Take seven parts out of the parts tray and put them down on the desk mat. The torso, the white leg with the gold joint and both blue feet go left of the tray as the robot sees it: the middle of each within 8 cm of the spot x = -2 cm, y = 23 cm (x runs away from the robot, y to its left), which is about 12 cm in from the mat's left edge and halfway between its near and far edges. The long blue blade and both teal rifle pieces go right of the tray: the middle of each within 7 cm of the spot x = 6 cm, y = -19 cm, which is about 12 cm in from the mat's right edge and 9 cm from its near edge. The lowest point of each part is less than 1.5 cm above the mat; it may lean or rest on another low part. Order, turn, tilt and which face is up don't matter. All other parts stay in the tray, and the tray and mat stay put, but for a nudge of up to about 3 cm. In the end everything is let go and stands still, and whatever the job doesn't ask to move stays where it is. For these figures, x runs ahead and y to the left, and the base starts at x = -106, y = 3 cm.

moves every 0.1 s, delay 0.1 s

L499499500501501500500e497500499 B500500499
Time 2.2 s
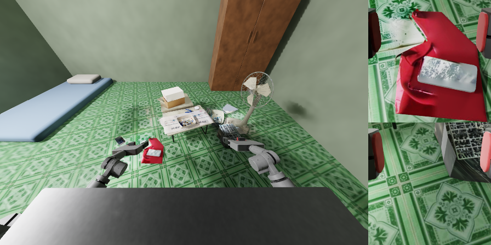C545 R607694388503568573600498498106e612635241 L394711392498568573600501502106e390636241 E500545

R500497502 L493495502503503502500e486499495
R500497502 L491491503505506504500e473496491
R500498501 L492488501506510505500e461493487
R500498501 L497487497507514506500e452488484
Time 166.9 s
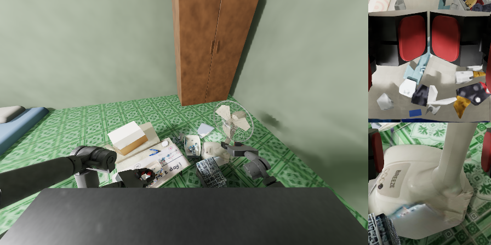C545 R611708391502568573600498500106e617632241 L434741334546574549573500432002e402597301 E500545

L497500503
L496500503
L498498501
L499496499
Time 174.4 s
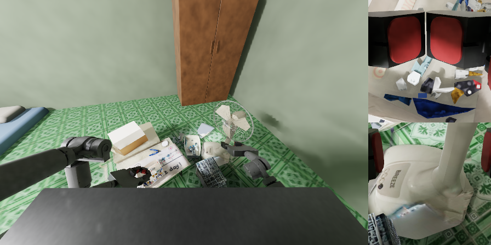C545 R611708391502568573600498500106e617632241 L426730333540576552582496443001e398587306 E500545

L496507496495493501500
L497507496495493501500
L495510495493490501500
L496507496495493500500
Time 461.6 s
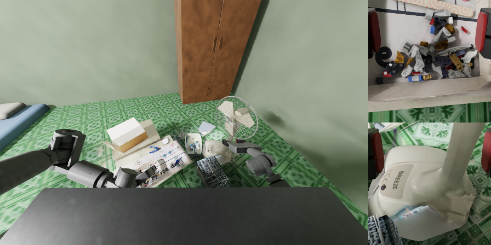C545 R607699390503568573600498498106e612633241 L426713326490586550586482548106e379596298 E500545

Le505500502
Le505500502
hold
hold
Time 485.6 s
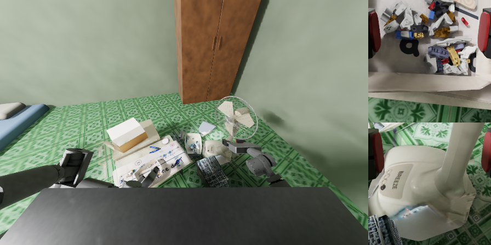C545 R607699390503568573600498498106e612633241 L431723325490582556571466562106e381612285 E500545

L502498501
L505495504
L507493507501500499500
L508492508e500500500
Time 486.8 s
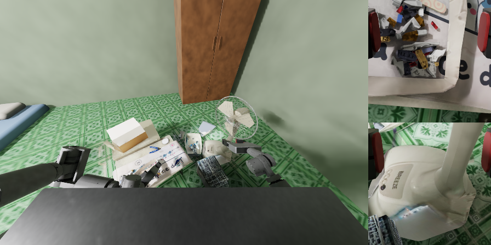C545 R607699390503568573600498498106e612633241 L437718332495581558569461561106e380610287 E500545

L505500506
L504500506500500499500
L504500505
L503500505500501499500
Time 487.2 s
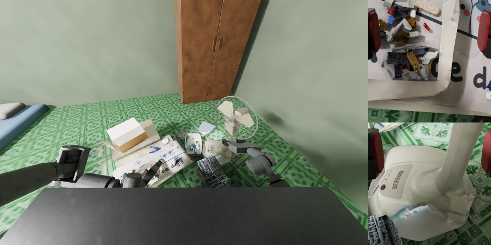C545 R607699390503568573600498498106e612633241 L439718335495581559569460561106e380609288 E500545

L502500504
L503499504501500499500
L503500503
L502500503
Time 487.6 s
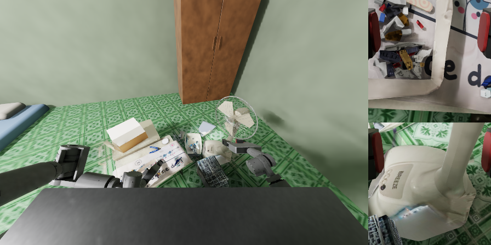C545 R607699390503568573600498498106e612633241 L440718337497581559569459560106e380609288 E500545

L502500503
L502501503
L502501502
L502501503
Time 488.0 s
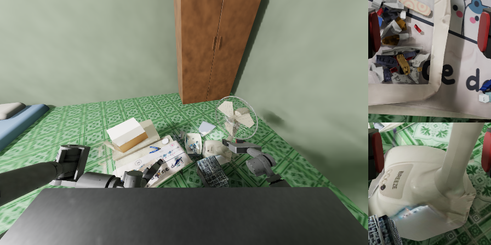C545 R607699390503568573600498498106e612633241 L440718338497580559568458560106e381609288 E500545

L502501503
L502501503
L502501503
L502501503
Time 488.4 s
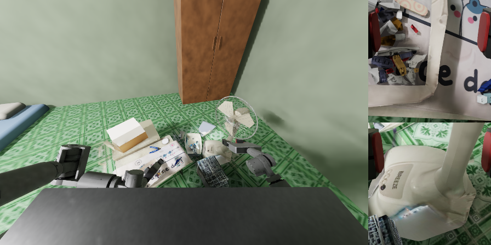C545 R607699390503568573600498498106e612633241 L441718339497580559568458560106e381609288 E500545

L502501503
L502500501
hold
hold
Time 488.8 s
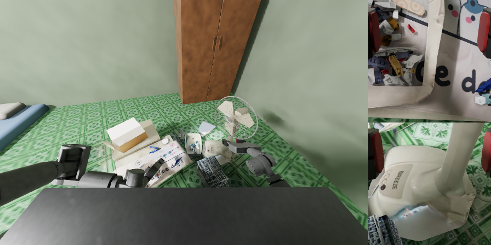C545 R607699390503568573600498498106e612633241 L442718340497580559568458560106e382609289 E500545

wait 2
L500504501
L501507502
L501507501
L500506500
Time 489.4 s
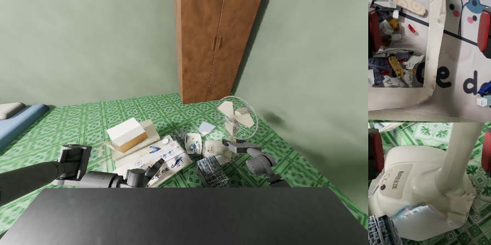C545 R607699390503568573600498498106e612633241 L442720341496580559568459560106e382609288 E500545

L499504500
L499503500
L498501498
L497500497
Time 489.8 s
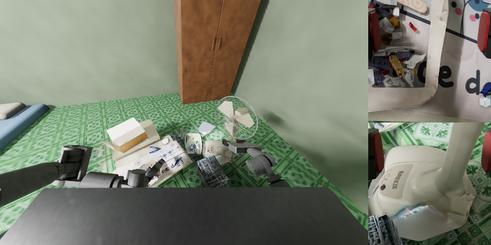C545 R607699390503568573600498498106e612633241 L442722341497580559568459560106e382610288 E500545

L497500497
L497501497
L499501495
L501500493
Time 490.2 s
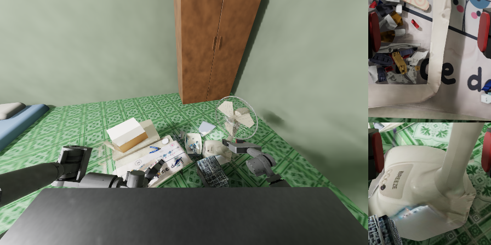C545 R607699390503568573600498498106e612633241 L442722339497580559569458560106e382610287 E500545

L501500493
L501500493
L500500493
L500500493
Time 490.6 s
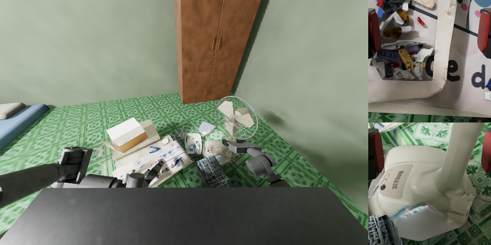C545 R607699390503568573600498498106e612633241 L441722337497580559569458560106e382611287 E500545

L498500493
L498500493
L497501493
L496500494
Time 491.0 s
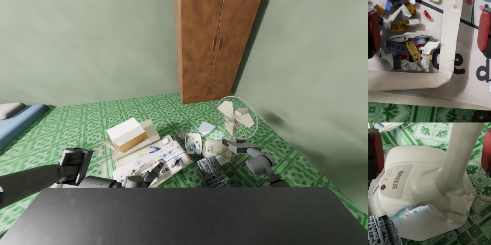C545 R607699390503568573600498498106e612633241 L441722333497581559569458560106e382612286 E500545

L496500495
L496500496
L496500496e492500496
L496500497e492500496
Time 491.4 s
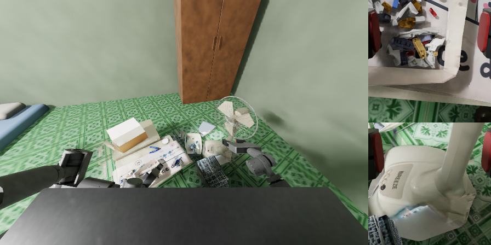C545 R607699390503568573600498498106e612633241 L440722331497581559568458560106e381612285 E500545

L499499499
L502498501
L502493502
L500488502
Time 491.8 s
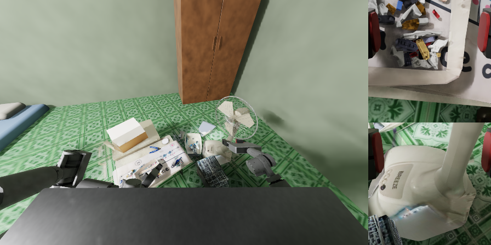C545 R607699390503568573600498498106e612633241 L439721331497580559568458560106e380612284 E500545

L500491501
L495496497498501503500
L490498495496501508500
L491498496496501508500
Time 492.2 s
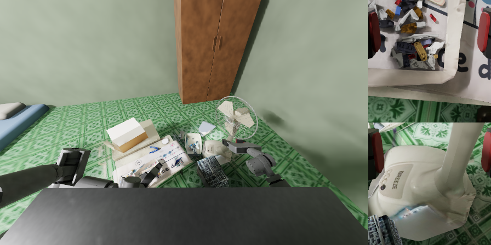C545 R607699390503568573600498498106e612633241 L438718330494581558570462560106e381611286 E500545

L493499495496501507500
L492499495497500507500
L492499496498500507500
L493499497498501506500
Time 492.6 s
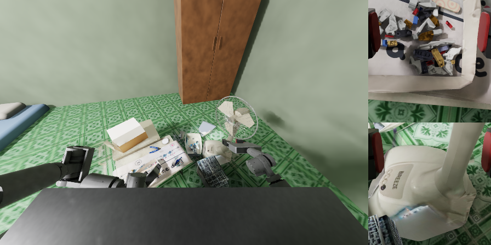C545 R607699390503568573600498498106e612633241 L434717328486583554574473561106e386611288 E500545

L494499497498500505500
L495499497498500504500
L495499497498500504500
L495500497499500504500
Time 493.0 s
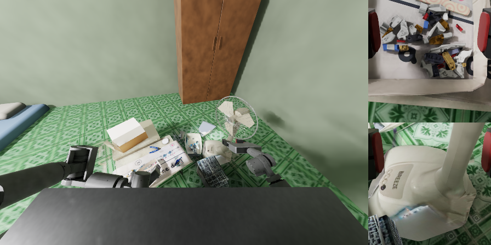C545 R607699390503568573600498498106e612633241 L432717327480583552577480561106e390611289 E500545

L496500497499500504500
L496500498499500503500
L497500498499500502500
L497499499499500503500
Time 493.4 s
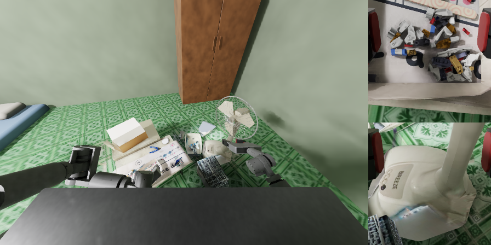C545 R607699390503568573600498498106e612633241 L430716327476583551577485561106e393611289 E500545

L497499499499500503500
L498500498499500503500
L497500498
L497500498500500502500
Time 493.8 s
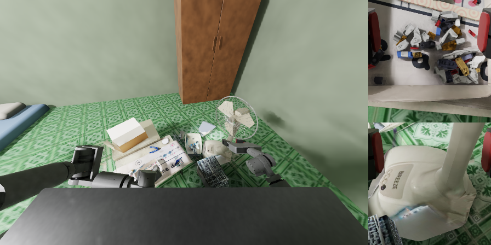C545 R607699390503568573600498498106e612633241 L429716326473582550578489562106e395611289 E500545

L497499498500500503500
L498499498
L497500499499500502500
L497500499499500503500
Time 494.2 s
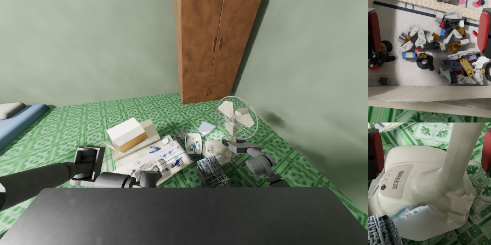C545 R607699390503568573600498498106e612633241 L428716325470582549578491562106e397612289 E500545

L497500498499500503500
hold
hold
hold
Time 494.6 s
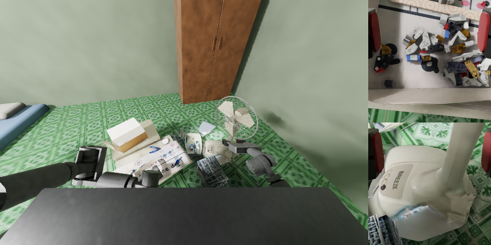C545 R607699390503568573600498498106e612633241 L427716325468581548579494562106e399612289 E500545

hold
L503500504503499498500
L508500509505499496500
L510500510506499496500
L510500510506499496500
L508500509505499496500
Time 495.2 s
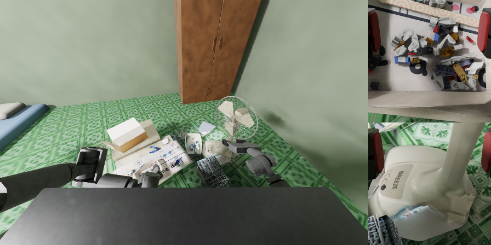C545 R607699390503568573600498498106e612633241 L429716328470579553577487562106e399613288 E500545

L508501509505499496500
L510502509506499496500
L510502509507498496500
L512501509507498496500
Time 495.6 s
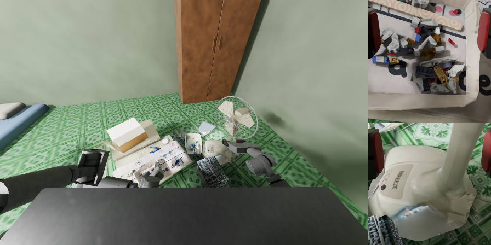C545 R607699390503568573600498498106e612633241 L433716332474576559575477562106e399615286 E500545

L509501507505499497500
L509501507505499496500
L510502508506498495500
L511502508507498495500
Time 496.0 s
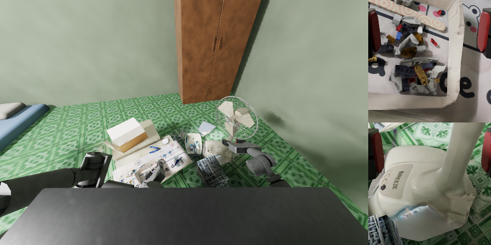C545 R607699390503568573600498498106e612633241 L437717335476572565572468562106e401617283 E500545

L509502506506498497500
L505505503504499497500
L504507502503500496500
L502507501
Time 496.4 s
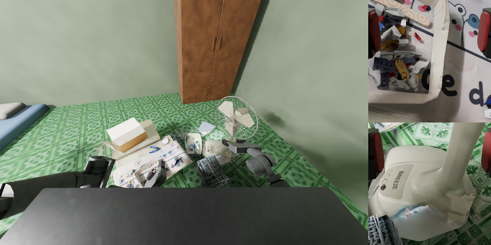C545 R607699390503568573600498498106e612633241 L442719337480569570569459560106e404619280 E500545

L500506500
L499504500
L499502499
L496501497
